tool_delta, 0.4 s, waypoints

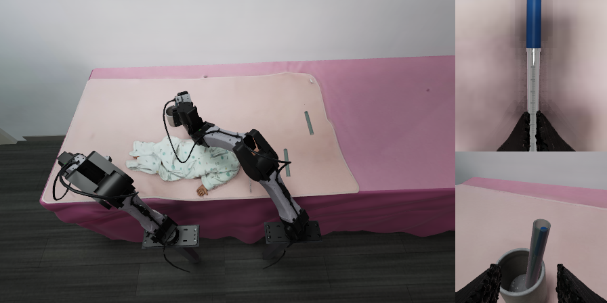R -210 781 679, -46 29 84, 89 12 44, 42. L -502 925 389, -3 98 21, 100 2 6, 7. Camera 941, 0 86 51, 100 0 0

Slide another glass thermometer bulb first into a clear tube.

R489502501499495495499 L501501490502499499527
